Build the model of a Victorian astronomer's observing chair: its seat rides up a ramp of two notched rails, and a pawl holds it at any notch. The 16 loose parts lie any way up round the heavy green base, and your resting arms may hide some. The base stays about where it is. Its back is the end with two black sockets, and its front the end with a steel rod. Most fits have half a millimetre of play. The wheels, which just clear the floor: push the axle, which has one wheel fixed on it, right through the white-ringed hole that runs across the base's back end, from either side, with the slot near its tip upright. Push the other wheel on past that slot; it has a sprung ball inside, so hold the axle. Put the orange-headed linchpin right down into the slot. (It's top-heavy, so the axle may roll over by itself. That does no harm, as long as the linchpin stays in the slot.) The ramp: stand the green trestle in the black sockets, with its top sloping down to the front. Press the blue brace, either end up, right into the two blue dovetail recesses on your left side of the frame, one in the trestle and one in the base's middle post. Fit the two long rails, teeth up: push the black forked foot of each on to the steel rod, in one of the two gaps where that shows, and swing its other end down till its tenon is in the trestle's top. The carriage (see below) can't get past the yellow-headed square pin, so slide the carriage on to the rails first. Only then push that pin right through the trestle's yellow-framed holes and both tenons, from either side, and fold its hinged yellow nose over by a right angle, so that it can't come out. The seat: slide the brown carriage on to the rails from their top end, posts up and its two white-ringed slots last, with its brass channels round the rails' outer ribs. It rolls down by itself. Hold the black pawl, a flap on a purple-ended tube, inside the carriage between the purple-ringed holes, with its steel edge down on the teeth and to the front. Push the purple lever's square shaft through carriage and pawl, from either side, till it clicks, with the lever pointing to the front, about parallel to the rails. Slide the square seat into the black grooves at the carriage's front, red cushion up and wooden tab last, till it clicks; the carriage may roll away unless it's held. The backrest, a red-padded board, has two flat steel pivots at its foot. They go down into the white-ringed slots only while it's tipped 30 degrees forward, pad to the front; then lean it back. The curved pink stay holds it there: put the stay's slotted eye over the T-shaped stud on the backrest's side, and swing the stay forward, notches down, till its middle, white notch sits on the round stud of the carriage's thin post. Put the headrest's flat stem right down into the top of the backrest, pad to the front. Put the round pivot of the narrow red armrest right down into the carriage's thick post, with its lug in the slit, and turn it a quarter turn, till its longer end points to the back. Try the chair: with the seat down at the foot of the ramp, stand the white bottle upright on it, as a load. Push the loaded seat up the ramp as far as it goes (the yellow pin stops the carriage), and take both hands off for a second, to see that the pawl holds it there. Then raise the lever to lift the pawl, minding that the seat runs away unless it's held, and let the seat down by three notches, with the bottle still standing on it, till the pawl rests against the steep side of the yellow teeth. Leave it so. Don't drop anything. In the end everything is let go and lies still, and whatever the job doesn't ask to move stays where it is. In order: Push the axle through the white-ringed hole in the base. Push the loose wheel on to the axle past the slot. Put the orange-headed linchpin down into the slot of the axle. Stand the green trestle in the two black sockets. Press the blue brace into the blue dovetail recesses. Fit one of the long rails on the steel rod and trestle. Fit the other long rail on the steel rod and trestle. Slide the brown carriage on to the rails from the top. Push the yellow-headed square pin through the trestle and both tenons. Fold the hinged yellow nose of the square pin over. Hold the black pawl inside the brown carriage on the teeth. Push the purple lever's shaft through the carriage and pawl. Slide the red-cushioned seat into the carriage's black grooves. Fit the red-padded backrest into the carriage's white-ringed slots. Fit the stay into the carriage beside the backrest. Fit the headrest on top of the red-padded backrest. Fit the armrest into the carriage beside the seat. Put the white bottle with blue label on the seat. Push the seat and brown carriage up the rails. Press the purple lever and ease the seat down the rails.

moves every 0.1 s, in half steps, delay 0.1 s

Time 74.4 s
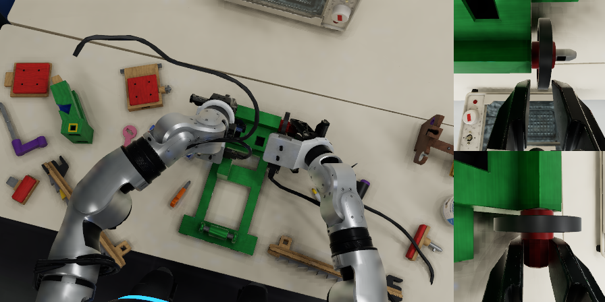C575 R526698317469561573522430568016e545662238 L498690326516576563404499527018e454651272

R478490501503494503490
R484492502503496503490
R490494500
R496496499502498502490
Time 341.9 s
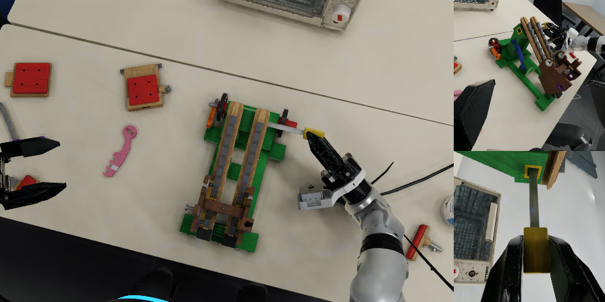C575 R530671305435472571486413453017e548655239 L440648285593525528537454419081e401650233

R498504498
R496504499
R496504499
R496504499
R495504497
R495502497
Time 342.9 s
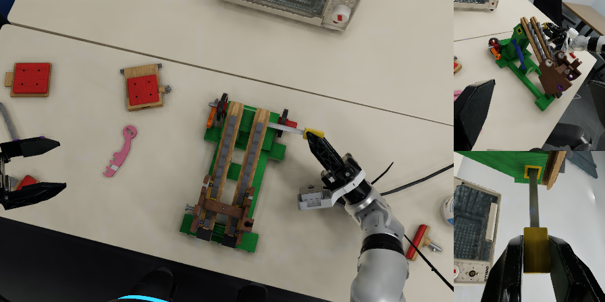C575 R530671305435472571486413453017e548655239 L440648285593525528537454419081e401650233

R496504499
R496504499
R496502499
R495502497
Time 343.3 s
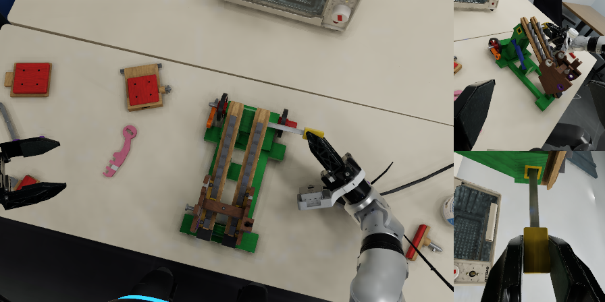C575 R529671305435472571486413453017e548655239 L440648285593525528537454419081e401650233

R495504497
R498504498
R498504498
R496504499
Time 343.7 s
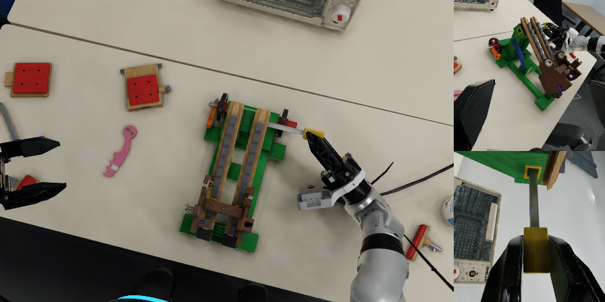C575 R529671305435472571486413453017e548655239 L440648285593525528537454419081e401650233

R496502499
R500504498501498504490
R503504497501496506490
R500502500501496506490
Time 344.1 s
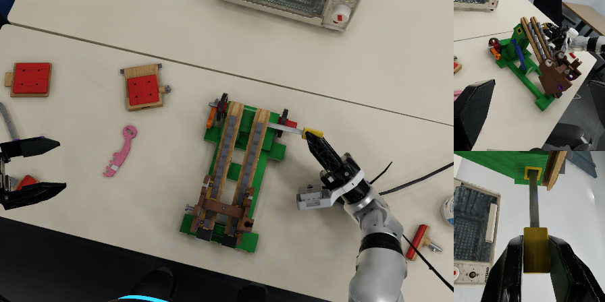C575 R529672305435471570488413452017e547656240 L440648285593525528537454419081e401650233

R494500499
R488498501
R486498501
R484500504
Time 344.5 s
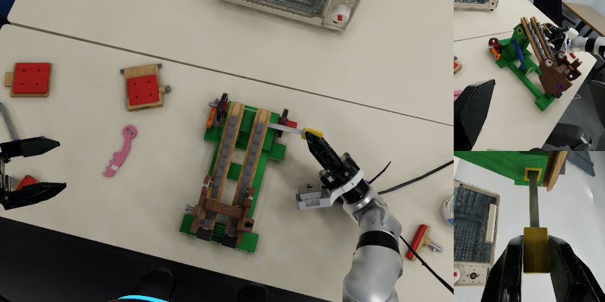C575 R529672305435470570489413452017e546657240 L440648285593525528537454419081e401650233

R482500504
R479500505
R473502506
R475502506
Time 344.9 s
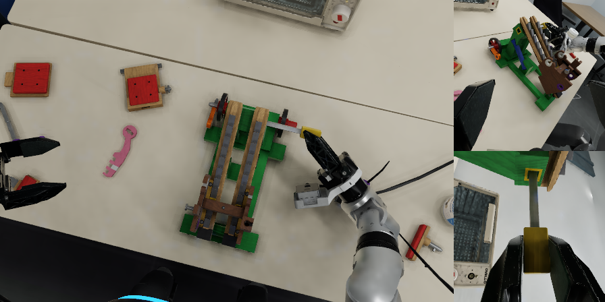C575 R528671305436470570487414451018e547656240 L440648285593525528537454419081e401650233

R500500500500500500490
R500500500
hold
R496500501
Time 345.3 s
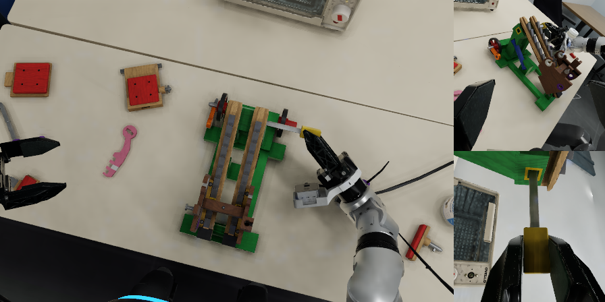C575 R528671305436470571487413452017e547656240 L440648285593525528537454419081e401650233

R495500503498496498490
R495498505496494499490
R520500498496494499490
R539500489
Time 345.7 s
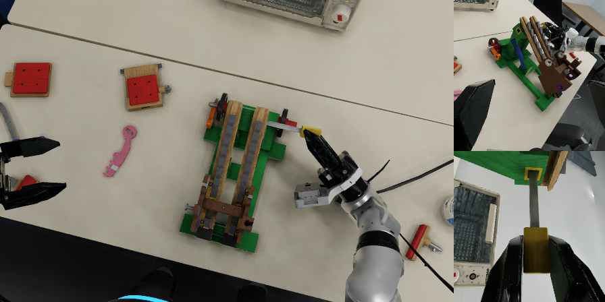C575 R529671306435471570489412453017e546657241 L440648285593525528537454419081e401650233

R551498482497502497490
R542494486501504494490
R533492491503506493490e498502500
R507496496
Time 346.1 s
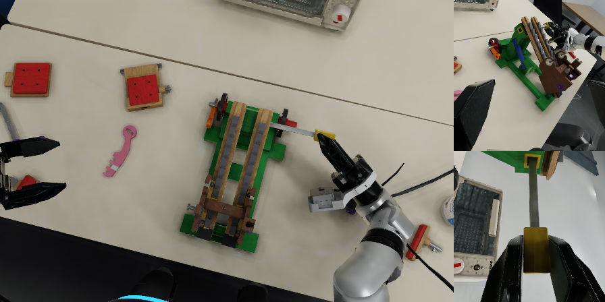C575 R535671304435472571487412454018e543658242 L440648285593525528537454419081e401650233

Re493504504
Re491504504
Re487506507
Re486508509
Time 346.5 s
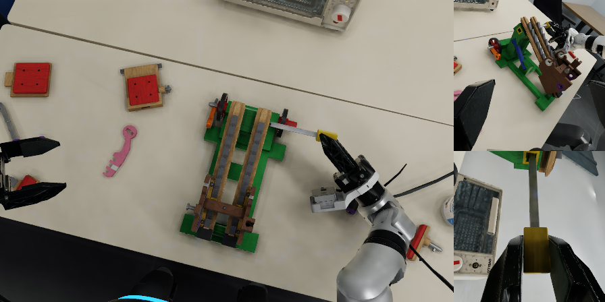C575 R535671304435473571487412454018e544658242 L440648285593525528537454419081e401650233

Re482510510
Re482510510
Re482510512
Re482510512
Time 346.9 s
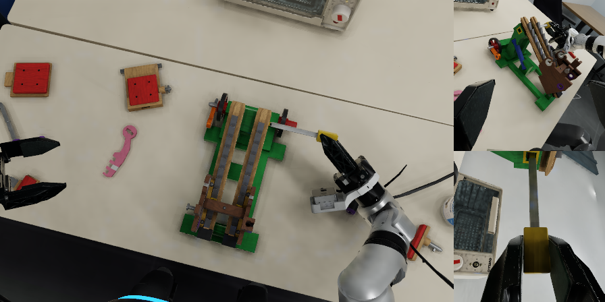C575 R535671304435472571487412454018e545657242 L440648285593525528537454419081e401650233

Re482510512
Re482510510
Re482512510
Re482512510
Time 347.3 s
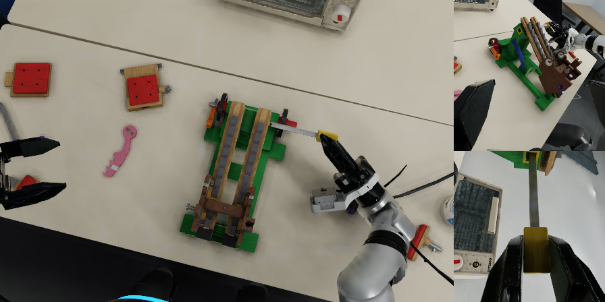C575 R535671304435472571487412454018e545657242 L440648285593525528537454419081e401650233

Re482512510
R494502501500498500490
R488504501
R484504502500500502490
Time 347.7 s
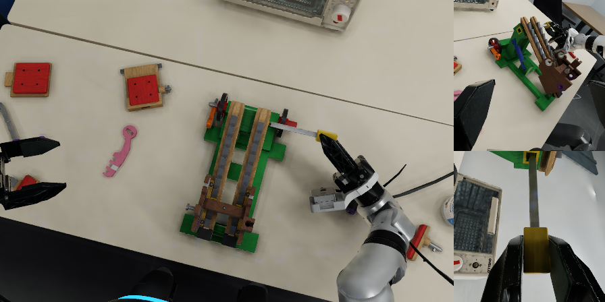C575 R534671304435472571487412454018e545657241 L440648285593525528537454419081e401650233

R482504500
R480506502501500504490
R480506502
R480504504
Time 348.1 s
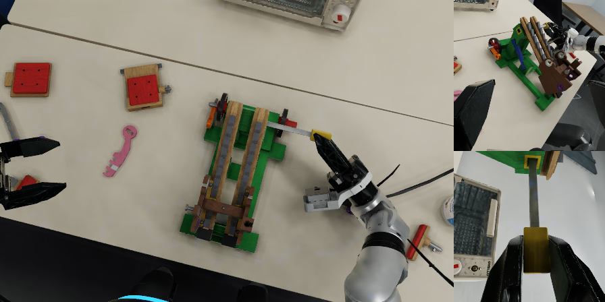C575 R532672304436471571488412453018e547656240 L440648285593525528537454419081e401650233

R482502504
R488500503
R486500503
R484500504
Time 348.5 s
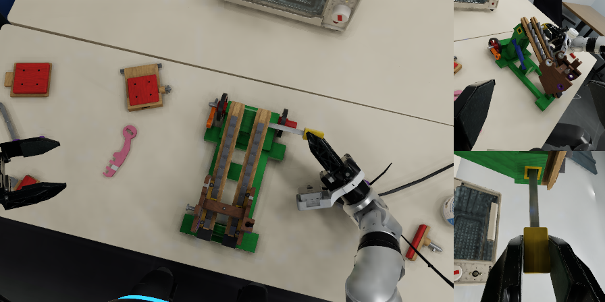C575 R529672305436471571489412453018e547656240 L440648285593525528537454419081e401650233

R482500504
R480500504
R486500503
R485500505
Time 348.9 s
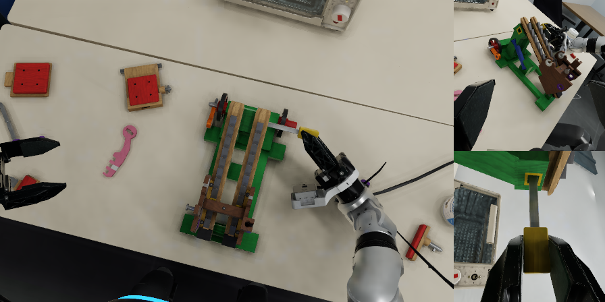C575 R527672305436470571488412453018e547656240 L440648285593525528537454419081e401650233

R483500506
R479500507e499508496
R480500504e499510496
R480498504
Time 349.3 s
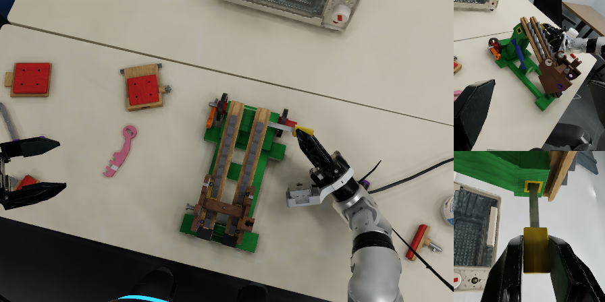C575 R525672306437470571489412453017e547656240 L440648285593525528537454419081e401650233

R480500504
R482500504
R480500504
R479502505
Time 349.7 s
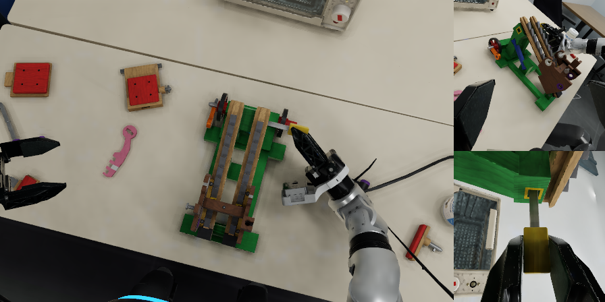C575 R523672307436471571488412453018e547656239 L440648285593525528537454419081e401650233

R477502505
R480500504
R480502504
R479502505
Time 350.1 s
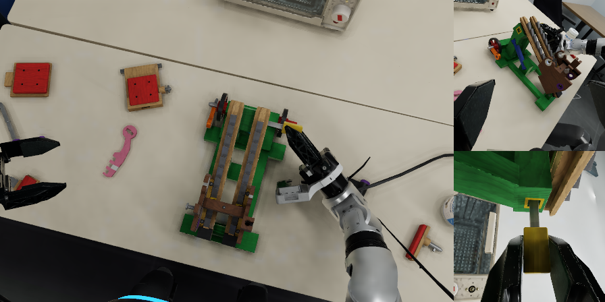C575 R520672308436470571488413453018e547657239 L440648285593525528537454419081e401650233

R477500507
R481500506
R479500505
R475500506
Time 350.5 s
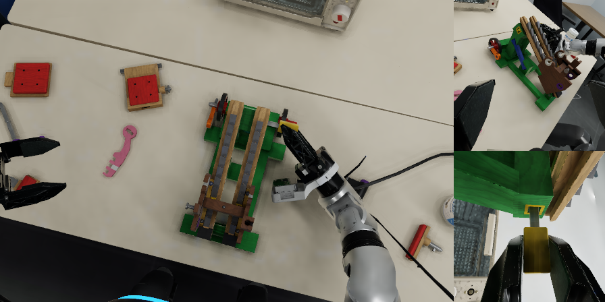C575 R519672308437470571487413452018e547657240 L440648285593525528537454419081e401650233

R471502507
R500500500500500500490
R500500500
R494500501
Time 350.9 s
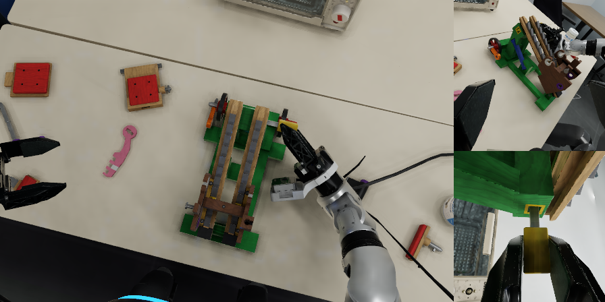C575 R519671308437470572487413452017e547657239 L440648285593525528537454419081e401650233

R494502501
R493502497
R493500495
R493500495
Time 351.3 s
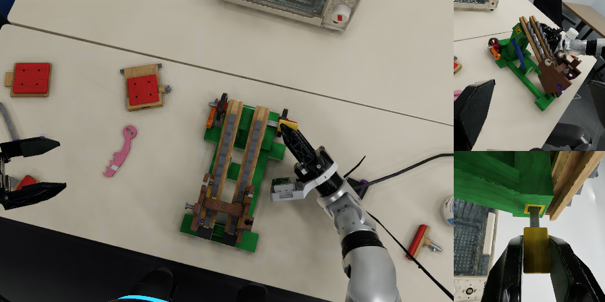C575 R519671308437470572486413452017e547657239 L440648285593525528537454419081e401650233

R493500497
R495502497
R495502497
R495502497
R493502497
R493502497
R495502497
R495502497
R493502497
R495502497
R495502497
R495502497
R495502497
R495500497
R495502497
R496500499
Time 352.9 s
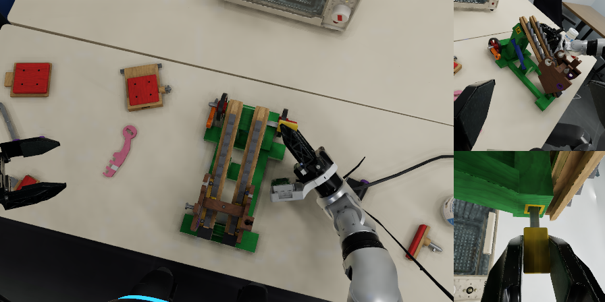C575 R519671308437470572486413452017e547656239 L440648285593525528537454419081e401650233

R496500499
R496500499
R496500499
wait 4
R494500501
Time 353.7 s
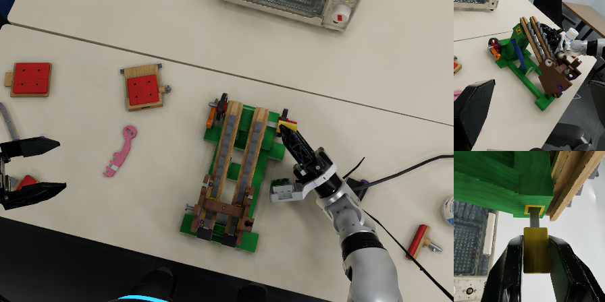C575 R519671308437470572486413452017e548656239 L440648285593525528537454419081e401650233

R491500504
R487500505
R484500504
R500500500
R500500500500500500490
hold
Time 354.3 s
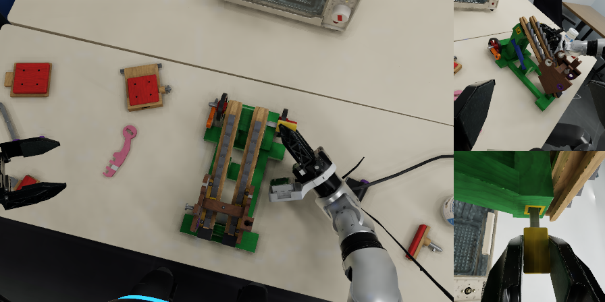C575 R518671308438470572486413452017e548656239 L440648285593525528537454419081e401650233

hold
hold
L492500518499492488500
L483500535499484476500
L478512546496478464460
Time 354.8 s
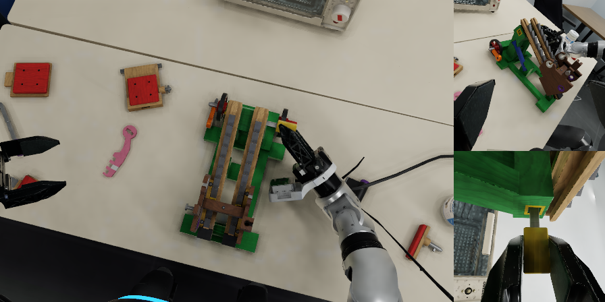C575 R518671308438470572486413452017e548656239 L439648287593519532537452421081e402652234

L478528548491478461460
L489540550489480459460
L499546551485484460460
L515552550483490463465
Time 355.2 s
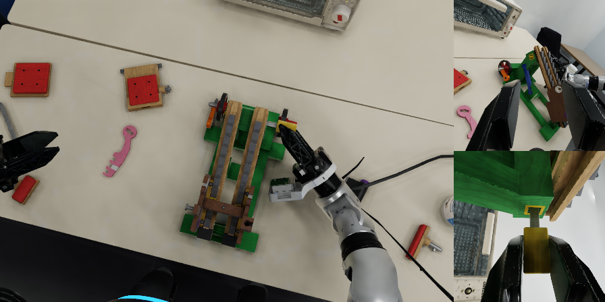C575 R518671308438470572486413452017e548656239 L436654296590498544533439429017e405660236

L528556551481492463483
L524542534486496476500
L535538529485500479500
L548536530485504479500
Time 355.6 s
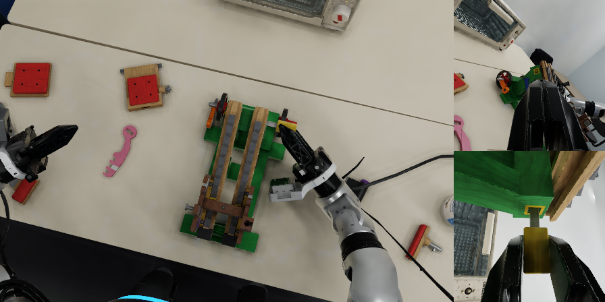C575 R518671308438470572486413452017e548656239 L440662304587487548525427436000e411668241

L556538530484506475500
L561536525483508481500
L571536523484510483500
L579534523484512485500
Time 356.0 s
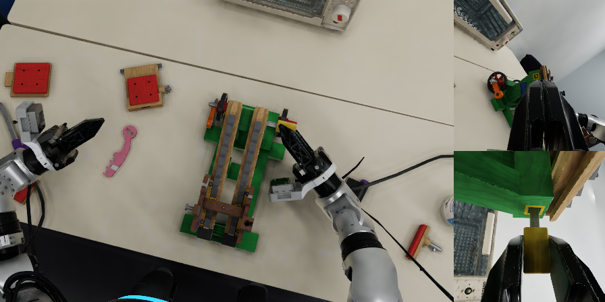C575 R518671308438470572486413452017e548656239 L451668309586478547511418443000e417672245

L554524514490510492500
L555518508490510494500
L569516507490514492500
L586516509490518490500
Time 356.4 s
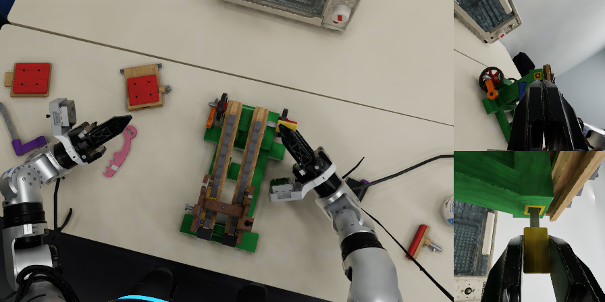C575 R518671308438470572486414452017e548656239 L461672311586476544502414449000e423675249

L561512505493514495500
L563512498493514497500
L571506496495514497500
L577504497495516495500
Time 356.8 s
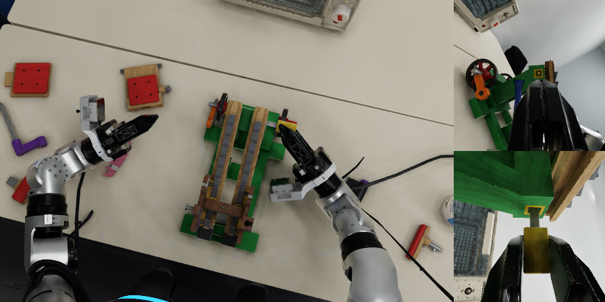C575 R518671308438470572486414452017e548656239 L472675312588474539494411454000e429676253

L565502496495514497500
L544500496498510500500
L538498494500510500500
L538496494500510500500
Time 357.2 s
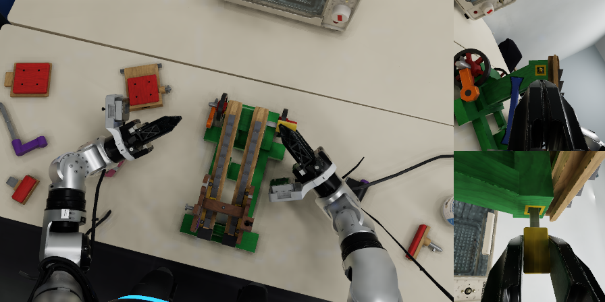C575 R518671308438470572486414452017e548656239 L479676312590474536491410458000e433676255

L541494493500512500500
L537494492502510500500
L533494493502510500500
L531494493502510500500
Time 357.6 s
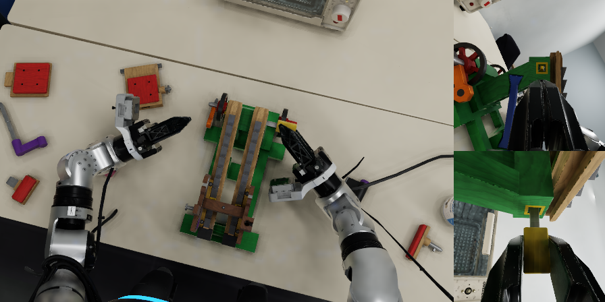C575 R518671308438470572486414452017e548656239 L483677312591474533489409459000e435676256

L531492493502508500500
L533492493502508500500
L527490494502508500500
L521488493504506499500
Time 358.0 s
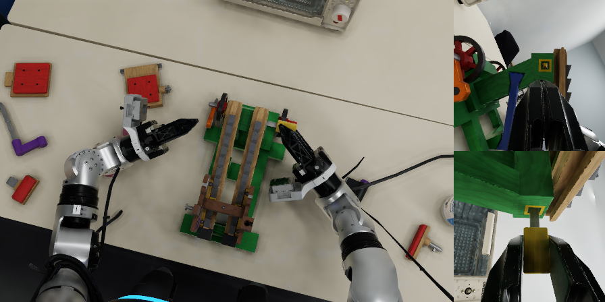C575 R518671308438470572486414452017e548656239 L486677311591474532488409461000e436676256

L517492494504506499500
L515490495504506499500
L513490495504506499500
L513490495504506501500
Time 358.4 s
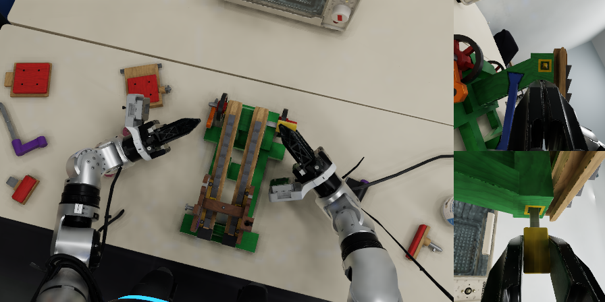C575 R518671308438470572486414452017e548656239 L486677311591474532488409461000e437676257

L513490495504506501500
L513490495504504501500
L515488493504506501500
L513488493506506499500
L513488493504506499500
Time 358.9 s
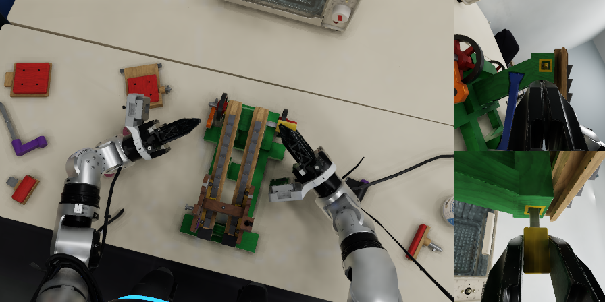C575 R518671308438470572486414452017e548656239 L486677311591475531488409461000e437676257

L513490495504504499500
L513490495
L513488495504504499500
L513488495504504499500
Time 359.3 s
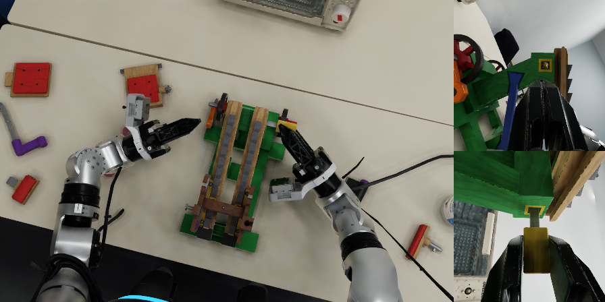C575 R518671308438470572486414452017e548656239 L486677311591475532489409461000e437676257

L513490493504506499500
L513490493504506499500
L513490493503506497500
L513490493504504499500
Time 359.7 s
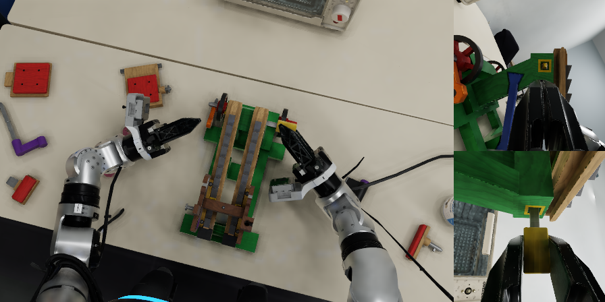C575 R518671308438470572486414452017e548656239 L486677311591474532488409461000e437676257

L513490495504504499500
L513490495504504499500
L513488495504506499500
L513488495504506499500
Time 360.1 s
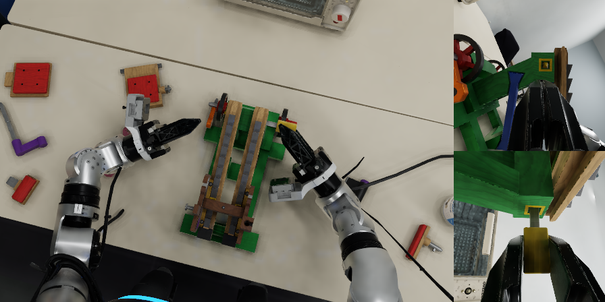C575 R518671308438470572486414452017e548656239 L486677311591475532489409461000e437676257

L513490495504506499500
L513488495504504499500
L513488495504504499500
L513488495506504499500
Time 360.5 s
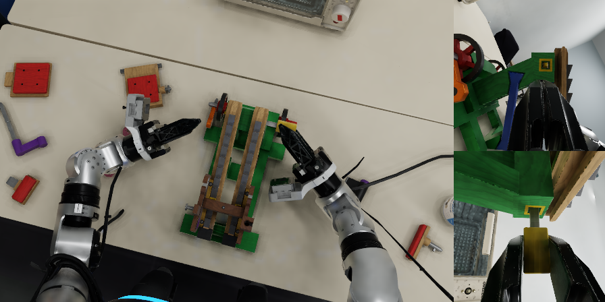C575 R518671308438470572486414452017e548656239 L486677311591475532489409461000e437676257

L513488493504506499500
L513490493504506499500
L513490493504506499500
L513490495504504499500
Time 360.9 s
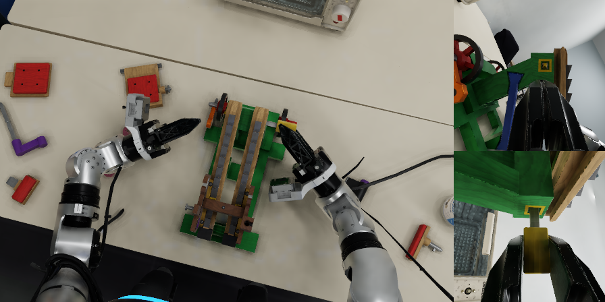C575 R518671308438470572486414452017e548656239 L486677311591474532488409461000e437676257

L513490495504504499500
L513490495504504499500
L513490493504506499500
L513490495504506499500
